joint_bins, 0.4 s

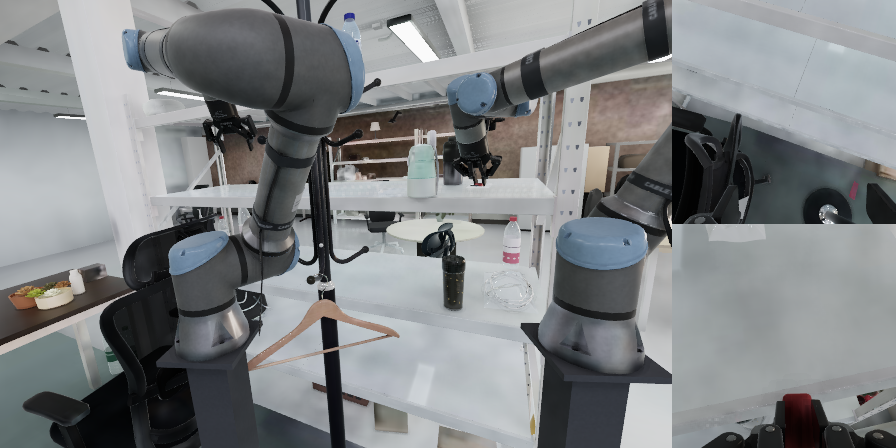R joints -40 -65 -126 -73 54 79, 433 -306 482, 51 -31 -80, -52 -85 0, 21. L joints -44 -53 -111 -85 70 41, 373 429 622, 48 0 -88, 1 -100 1, 87. Camera -565 -1 588, 97 14 -21, 13 -99 -7

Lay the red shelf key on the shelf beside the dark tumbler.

138 132 121 134 131 124 1 128 128 128 128 128 128 254
